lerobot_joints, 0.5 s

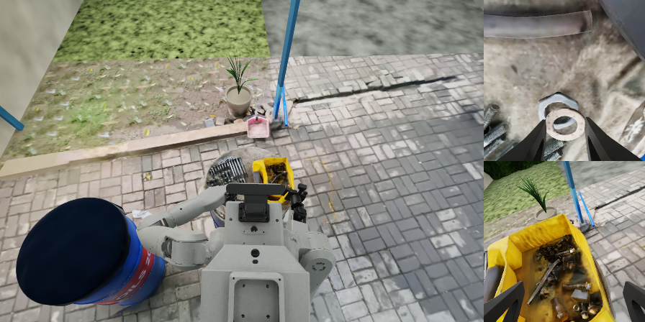R joints 31 7 -8 127 -14 -29 3, 439 -255 154, 93 0 -36, -11 -95 -28, 89. L joints 22 44 -60 -113 -47 37 84, 372 113 27, 0 -1 -100, -94 35 0, 35. Camera -154 37 1460, 50 1 -86, 2 -100 1
{"right_j1.pos": 30.6, "right_j2.pos": 6.8, "right_j3.pos": -8.2, "right_j4.pos": 126.8, "right_j5.pos": -13.7, "right_j6.pos": -28.8, "right_j7.pos": 2.7, "right_grip.pos": 99, "left_j1.pos": 21.6, "left_j2.pos": 43.7, "left_j3.pos": -60.1, "left_j4.pos": -112.7, "left_j5.pos": -46.6, "left_j6.pos": 37.3, "left_j7.pos": 83.7, "left_grip.pos": 39}

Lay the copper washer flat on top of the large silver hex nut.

{"right_j1.pos": 30.6, "right_j2.pos": 6.8, "right_j3.pos": -8.2, "right_j4.pos": 126.8, "right_j5.pos": -13.7, "right_j6.pos": -28.8, "right_j7.pos": 2.7, "right_grip.pos": 99, "left_j1.pos": 22.0, "left_j2.pos": 42.8, "left_j3.pos": -61.0, "left_j4.pos": -111.0, "left_j5.pos": -46.6, "left_j6.pos": 37.3, "left_j7.pos": 82.8, "left_grip.pos": 34}
